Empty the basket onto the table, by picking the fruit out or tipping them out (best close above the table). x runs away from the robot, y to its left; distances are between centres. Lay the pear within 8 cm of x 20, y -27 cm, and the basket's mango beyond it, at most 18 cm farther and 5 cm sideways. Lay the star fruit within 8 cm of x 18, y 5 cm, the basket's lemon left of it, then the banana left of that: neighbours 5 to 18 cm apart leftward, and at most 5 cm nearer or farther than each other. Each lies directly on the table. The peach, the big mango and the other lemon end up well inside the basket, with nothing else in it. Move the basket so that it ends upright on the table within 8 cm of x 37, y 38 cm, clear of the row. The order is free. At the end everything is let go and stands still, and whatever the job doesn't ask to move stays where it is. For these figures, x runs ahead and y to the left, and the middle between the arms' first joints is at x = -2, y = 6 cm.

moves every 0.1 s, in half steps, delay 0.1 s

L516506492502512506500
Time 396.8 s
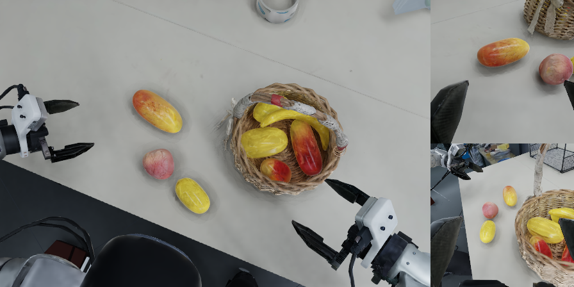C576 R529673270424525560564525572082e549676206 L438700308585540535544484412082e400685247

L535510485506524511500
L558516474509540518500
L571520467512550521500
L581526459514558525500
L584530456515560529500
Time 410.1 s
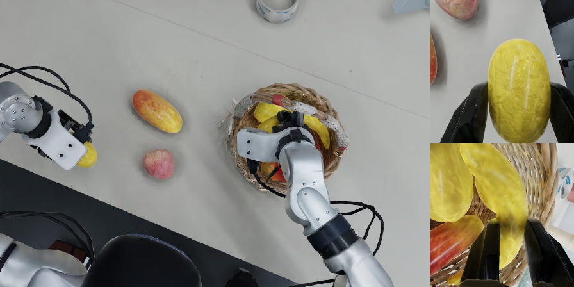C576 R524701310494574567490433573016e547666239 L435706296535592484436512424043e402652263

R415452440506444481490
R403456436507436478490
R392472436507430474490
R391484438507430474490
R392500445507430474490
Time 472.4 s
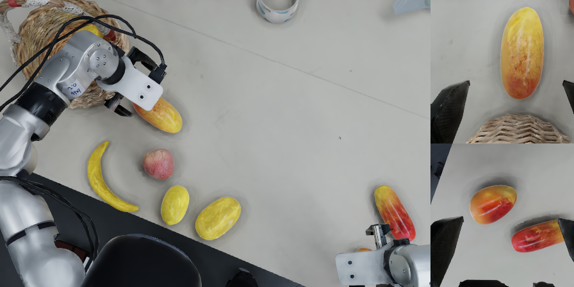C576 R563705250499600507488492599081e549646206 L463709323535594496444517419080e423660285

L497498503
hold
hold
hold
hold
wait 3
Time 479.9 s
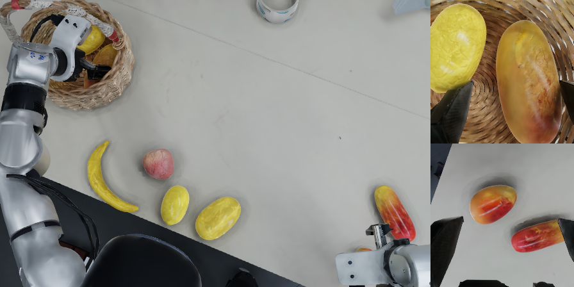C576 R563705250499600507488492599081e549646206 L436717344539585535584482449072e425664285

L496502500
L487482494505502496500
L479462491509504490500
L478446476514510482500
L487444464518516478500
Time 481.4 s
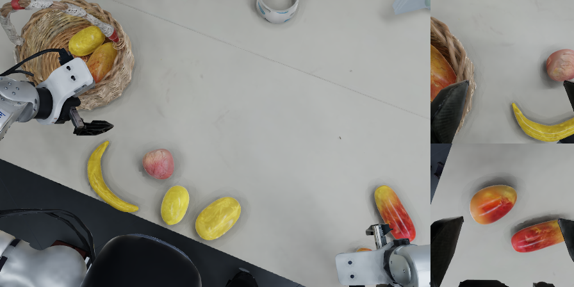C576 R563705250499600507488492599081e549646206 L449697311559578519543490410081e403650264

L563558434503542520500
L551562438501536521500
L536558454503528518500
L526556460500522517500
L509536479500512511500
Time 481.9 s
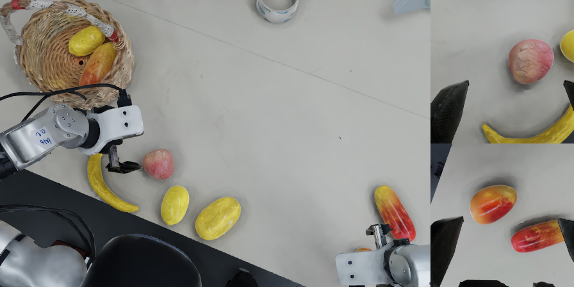C576 R563705250499600507488492599081e549646206 L461708299552585505517496402081e405653268

L499520492500504506500
L494508500
L496506500
L497504499
L497506499
L497504499
L497504499
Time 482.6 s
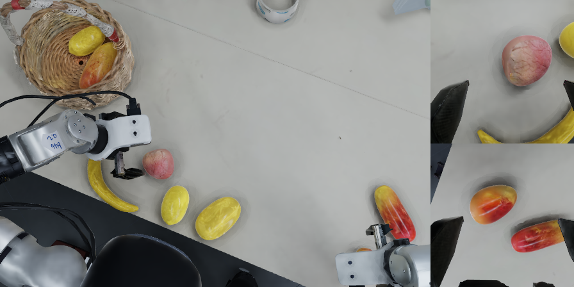C576 R563705250499600507488492599081e549646206 L462710298550586505515497401081e406655271

L497504499
L497504499
L497504499
L499504498
L497504499
L508516486500508504500
L518526474500516506500
L524542478501516508500
L522550492504512509500
L520556501502504506500
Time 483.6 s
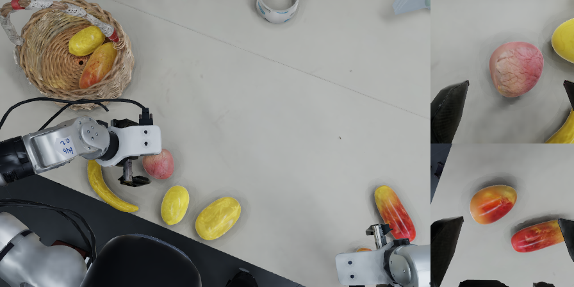C576 R563705250499600507488492599081e549646206 L467716294548588500505497400081e408658274

L517556506
L515546505
L515536505
L507522502500498500460
L503510497500498500460
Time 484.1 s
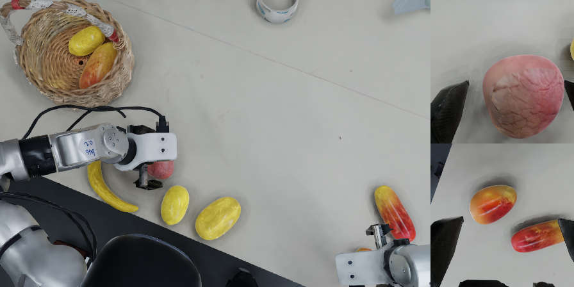C576 R563705250499600507488492599081e549646206 L470725295546589501506498400067e412664278

L499504496500498500460
L500504494500500500460
L498504494498500501460
L498502494498500501460
L498502494
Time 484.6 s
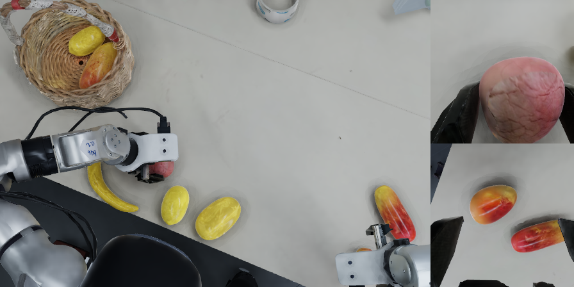C576 R563705250499600507488492599081e549646206 L470725295546589502506499400056e412665278

L498502494
L500502496
L500502496
L500502496
L500502496
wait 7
L494482507503496501490
L487464511507492502490
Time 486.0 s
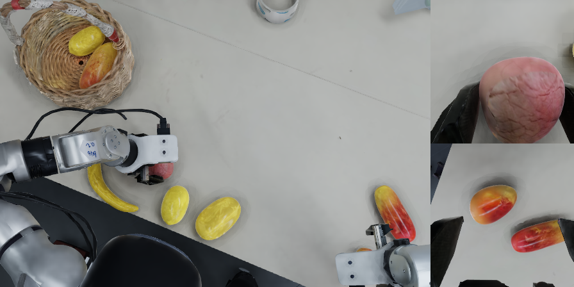C576 R563705250499600507488492599081e549646206 L469725295546589502507498400056e411663277

L476440526513484500490
L468426535515478499490
L453414552521470499490
L442408562525466497490
L428408574526462496490
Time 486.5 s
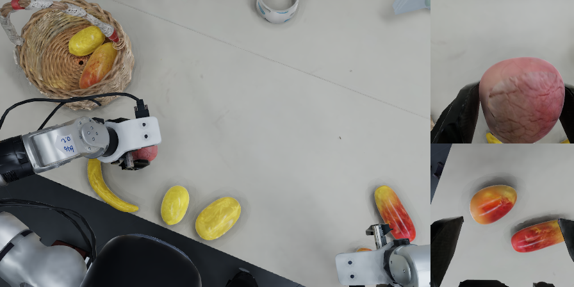C576 R563705250499600507488492599081e549646206 L460709304543588522526512404056e407655271

L423412578528462494490
L419424580526462496490
L418430578525462497490
L417452580520462503490
L408468584520458507490
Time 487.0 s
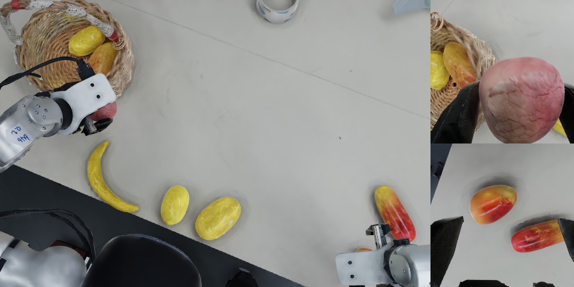C576 R563705250499600507488492599081e549646206 L442694320534581548552527419056e403649264

L409502581513458512490
L409524577508458514490
L420550564497462516490
L425558556494464517490
L433562549487466518490
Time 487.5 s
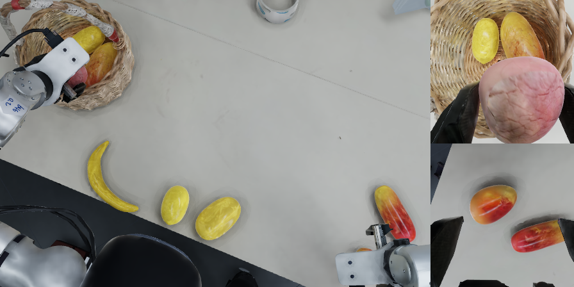C576 R563705250499600507488492599081e549646206 L428700334513582556568533435056e407654270

L434562546483464517490
L442558539477464519490e554546559
L448552532477464519490e569540557
L452540527481466518490
L453536518483468517490
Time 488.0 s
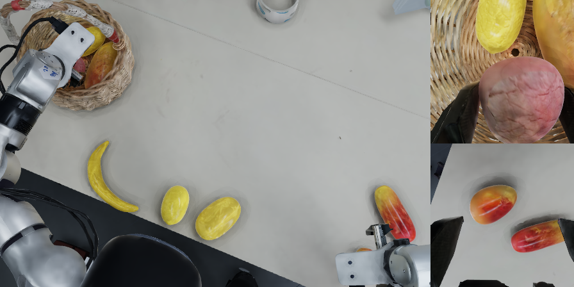C576 R563705250499600507488492599081e549646206 L423714342494591542578530445056e418663282

L459534509487476518490
L462526506493482515490
L470508505498488511490
L477496507501494508490
L482492504502498506517
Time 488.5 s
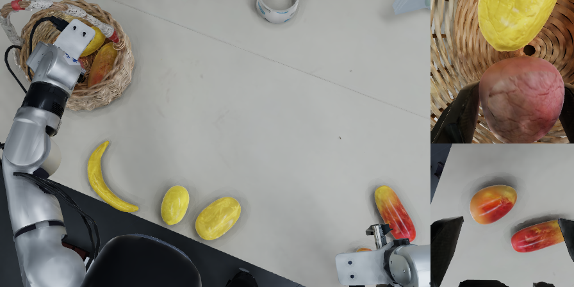C576 R563705250499600507488492599081e549646206 L419721343485593534583531453056e429666287

L484492504502500506517
L489492504502500506513
L491494504500500506500
L490494502500500506500
L490494502500502506500
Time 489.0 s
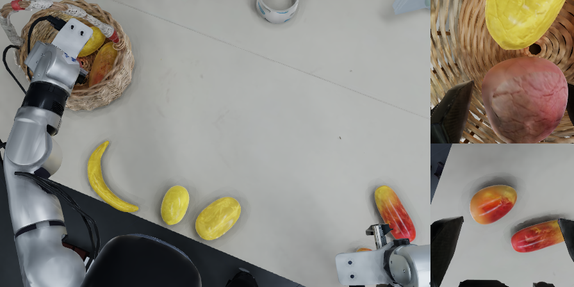C576 R563705250499600507488492599081e549646206 L419721343484593534583531453072e429666287

L490494502
L488494502
L485494501
L488494502502500506500
L488494502
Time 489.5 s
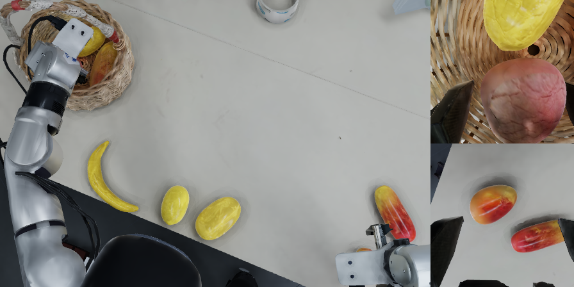C576 R563705250499600507488492599081e549646206 L419721343484593534582531453072e429666287

L488494502
L490494502
L490494502
L490494502
L488494502
L488494502
L497482497503502501500
L505470492503504497500
L512458487506506493500
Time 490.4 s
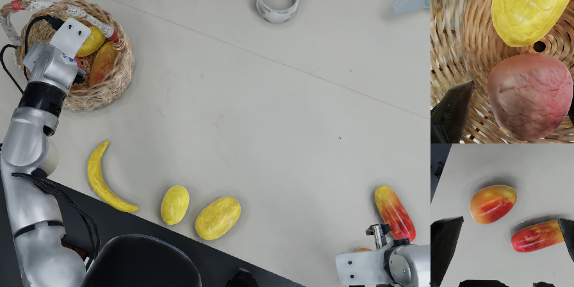C576 R563705250499600507488492599081e549646206 L417718343484592535582532453072e425665285

L517452483509506495500
L514446480516506492500
L519444478524508489500
L521438471527510488500
L525428465530512489500
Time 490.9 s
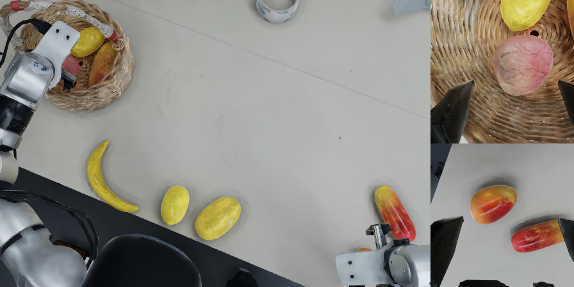C576 R563705250499600507488492599081e549646206 L417708337489588546583534455072e413660277

L526420462524510489500
L526418462517510489500
L515426467509510490500
L498440467501510491500
L486470473488512492500
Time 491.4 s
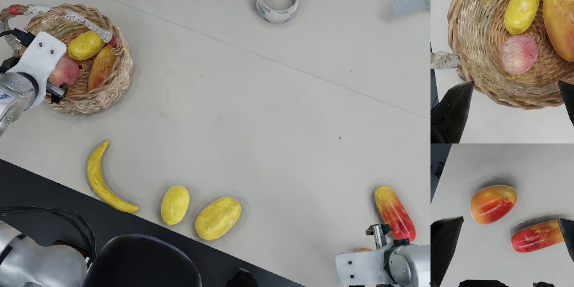C576 R563705250499600507488492599081e549646206 L419693328498584555582533452072e404653267

L473488480483512496500
L459504483480512499500
L453510483479510501500
L453508477479512501500
L450508470482514503500
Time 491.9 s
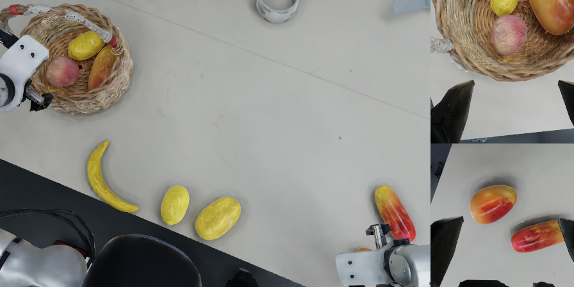C576 R563705250499600507488492599081e549646206 L414693323508591541577520440072e403649264

L464504477488510502500
L482500492496506501500
L494498502
L492498501
L492498501
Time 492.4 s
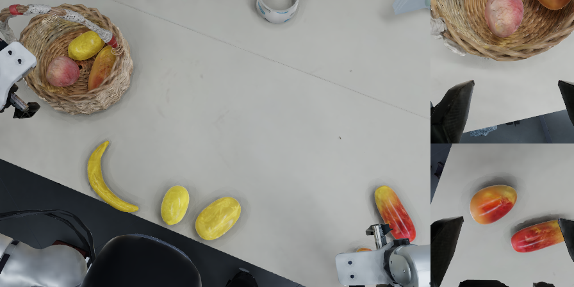C576 R563705250499600507488492599081e549646206 L410694320509593536574517435072e402648262

L492498501
L492498501
L494498500
L494498500
L492498501
L494498500
L492498501
L492498501
L492498501
L492498501
L492498501
L494498500
L494498500
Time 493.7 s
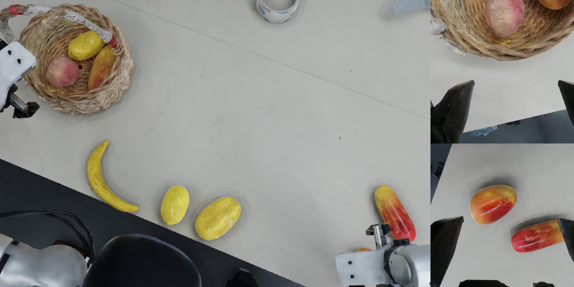C576 R563705250499600507488492599081e549646206 L410694320509593536574517435072e402648262

L494498500
L494498500
L494498500
L496498501
L496498501
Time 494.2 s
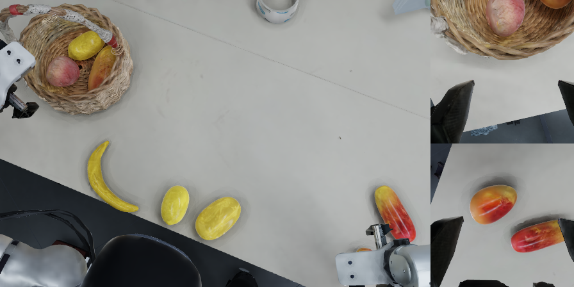C576 R563705250499600507488492599081e549646206 L410694320509593536574518435072e402648262

done
